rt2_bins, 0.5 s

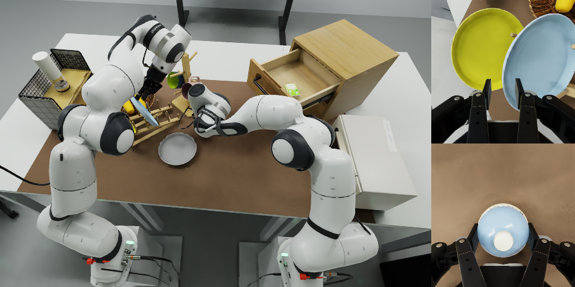R 579 36 9, 18 -9 -98, -45 -89 0, 66. L 563 329 244, -39 60 -70, 60 -42 -68, 35. Camera -143 -47 998, 54 3 -84, 7 -100 0

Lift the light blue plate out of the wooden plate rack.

0 126 129 138 128 128 128 1 117 145 108 128 128 128 157
